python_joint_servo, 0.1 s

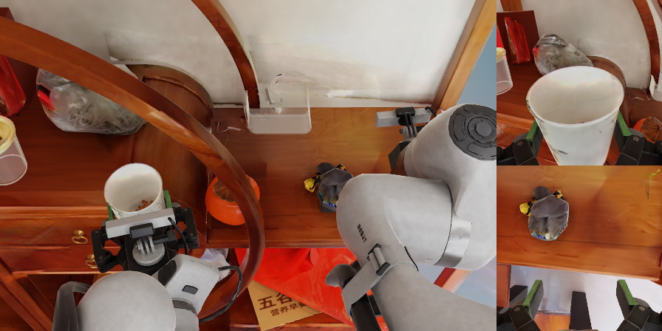R joints -25 -32 30 -146 21 136 -14, 472 -245 129, 35 1 -94, 13 -99 4, 86. L joints -7 -50 -27 -166 90 146 -121, 422 163 202, 94 29 -17, 29 -96 -1, 75. Camera 8 -1 857, 60 0 -80, 0 -100 0
right.servo_j([-0.430, -0.566, 0.531, -2.544, 0.373, 2.373, -0.253])
right.gripper.move(0.086)
left.servo_j([-0.124, -0.881, -0.480, -2.890, 1.571, 2.546, -2.108])
left.gripper.move(0.075)

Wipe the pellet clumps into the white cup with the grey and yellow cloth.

right.servo_j([-0.414, -0.714, 0.413, -2.622, 0.396, 2.305, -0.307])
right.gripper.move(0.085)
left.servo_j([-0.049, -0.782, -0.404, -2.830, 1.724, 2.552, -2.190])
left.gripper.move(0.050)
